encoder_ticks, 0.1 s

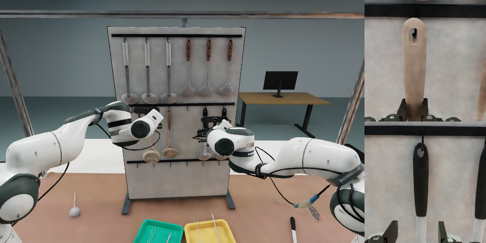R joints -2 -7 40 -108 -78 148 91, 599 -127 596, 97 6 -24, 6 -100 1, 51. L joints -11 -6 -26 -105 66 140 -80, 622 186 606, 93 6 -37, 7 -100 1, 20. Camera -394 -2 1057, 92 1 -38, 2 -100 0
2025,1964,2498,816,1155,3728,3084,51,1924,1983,1750,858,2804,3644,1135,20

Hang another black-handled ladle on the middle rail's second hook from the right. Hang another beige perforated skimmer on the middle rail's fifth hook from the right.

2025,1964,2498,816,1155,3728,3084,51,1928,1996,1754,864,2814,3652,1129,0
